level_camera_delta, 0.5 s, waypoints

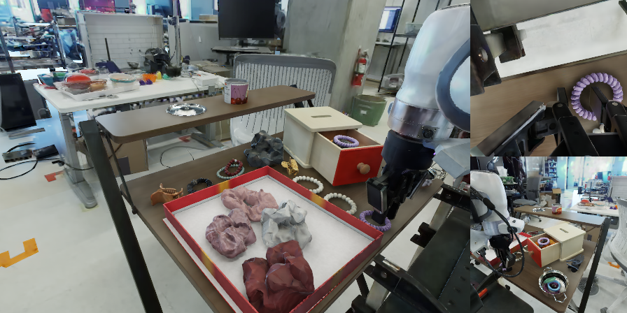R 297 322 407, -1 100 -1, -88 -1 -47, 30. Camera 336, 2 46 89, 100 -4 0

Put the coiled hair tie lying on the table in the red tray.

R499502502501500500499
